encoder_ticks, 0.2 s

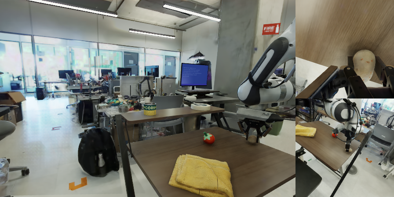R joints 2 60 -21 -91 19 152 41, 658 -221 25, 6 -15 -99, 91 41 -1, 37. Camera 246 542 332, 90 -40 -16, -41 -91 2
2069,2726,1813,1010,2266,3783,2509,37

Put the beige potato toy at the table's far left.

2067,2751,1812,1037,2272,3791,2517,0
